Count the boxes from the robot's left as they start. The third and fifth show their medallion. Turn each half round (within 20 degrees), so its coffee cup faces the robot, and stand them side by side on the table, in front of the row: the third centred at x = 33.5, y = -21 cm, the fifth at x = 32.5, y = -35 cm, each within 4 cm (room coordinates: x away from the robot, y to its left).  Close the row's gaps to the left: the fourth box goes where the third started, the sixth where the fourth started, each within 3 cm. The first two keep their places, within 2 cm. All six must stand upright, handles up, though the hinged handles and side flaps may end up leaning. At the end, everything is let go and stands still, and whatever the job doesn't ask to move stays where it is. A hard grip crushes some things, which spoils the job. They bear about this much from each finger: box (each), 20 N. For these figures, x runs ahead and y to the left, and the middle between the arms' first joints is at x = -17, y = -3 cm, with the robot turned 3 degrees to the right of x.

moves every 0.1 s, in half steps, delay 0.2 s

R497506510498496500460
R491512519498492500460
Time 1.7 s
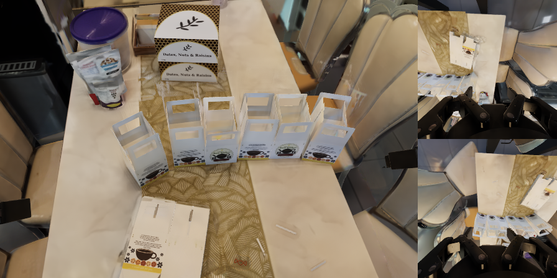C554 R591626329490588546401496485088 L419622304494588548401501486088

R481530548494480497460
R475542567490470497472
R463562596483448492487
R457568607479432489500
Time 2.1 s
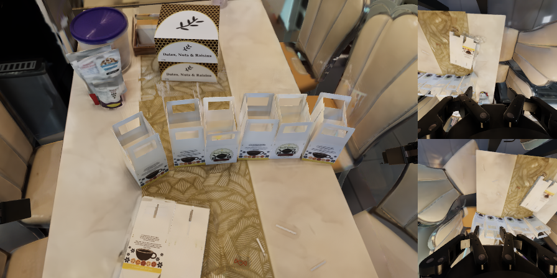C554 R587631336486590541403497475046 L419622304494588548401501486088

R451578621476414483500
R453580621476408481500
R451582623479404475500
R453582623483404474500
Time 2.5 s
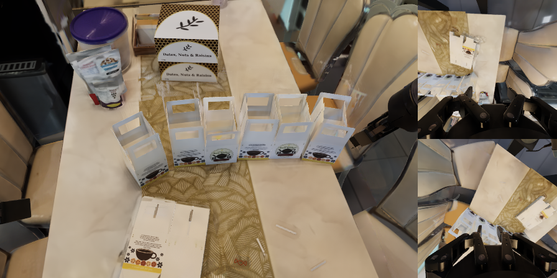C554 R579644357480596519427498432042 L419622304494588548401501486088

R453582621488410470500
R456582619492416473500
R462572604497436477500
R468564590498452484500
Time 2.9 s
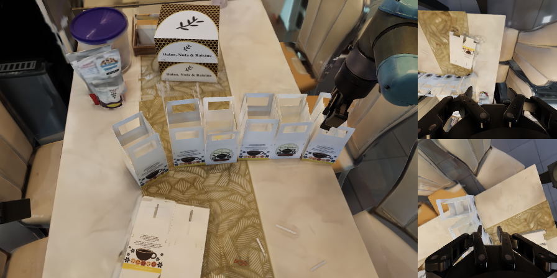C554 R571659379492600501477499403042 L419622304494588548401501486088

R478544558499474490500
R484530540499482494500
R494512515500494498500
R499506510
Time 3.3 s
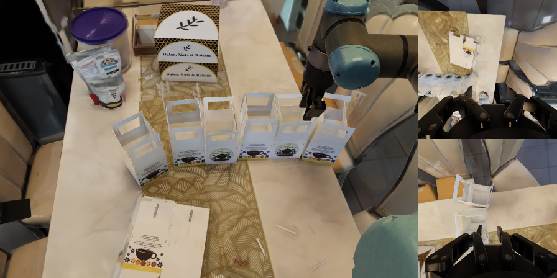C554 R566668392500600499499499400042 L419622304494588548401501486088

hold
hold
hold
R502510500
